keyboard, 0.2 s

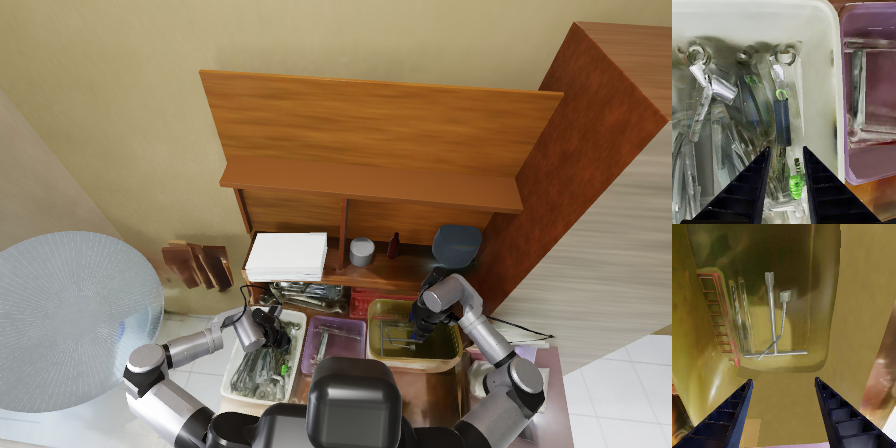R 280 1123 437, -9 100 1, -6 1 -100, 58. L -172 1208 412, 26 94 20, 95 -22 -21, 32. Camera 1303, 1 78 62, 100 -2 0

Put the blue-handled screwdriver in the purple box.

R> r8
